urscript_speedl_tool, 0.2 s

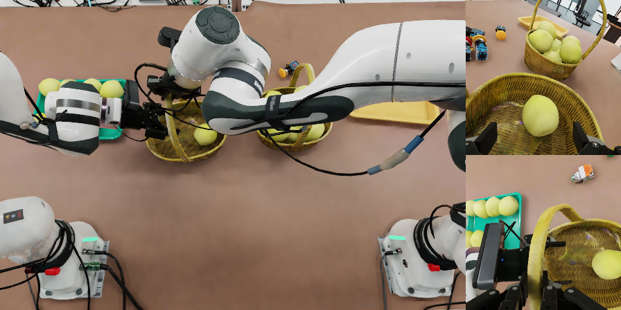R -181 660 415, -44 88 19, 90 44 6, 20. L -186 822 418, 88 46 9, 27 -36 -89, 89. Camera 938, -1 94 35, 100 1 0

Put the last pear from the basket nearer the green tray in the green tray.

speedl(in_tool([0.000, 0.000, 0.000, 0.00, 0.00, 0.00]), a=5) # right
rq_move(255) # right
speedl(in_tool([-0.010, 0.006, 0.044, -0.01, 0.02, 0.13]), a=5) # left
rq_move(0) # left
